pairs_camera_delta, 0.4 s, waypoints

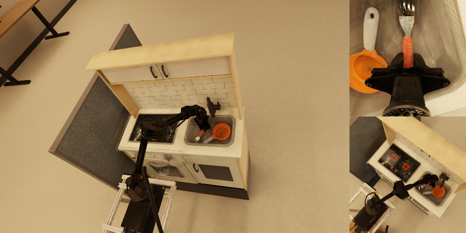R 152 61 1120, 32 59 74, -72 -36 60, 20. Camera 890, -32 -58 -75

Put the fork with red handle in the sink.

position x=+5 y=+8 z=+9 rotation rx=+0.8 ry=+0.3 rz=+0.0 grip=+16
